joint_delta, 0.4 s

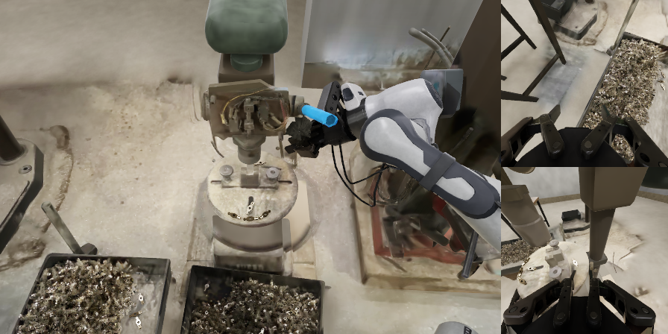R joints 38 -22 -33 -115 28 129 -56, 585 -371 566, 50 57 -65, 74 -67 -1, 30. L joints 6 -65 6 -163 1 125 7, 342 535 372, 45 -1 -89, 3 -100 2, 88. Camera 15 -9 1259, 60 -26 -76, -40 -92 0

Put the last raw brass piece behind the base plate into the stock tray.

R569595417573591402339501
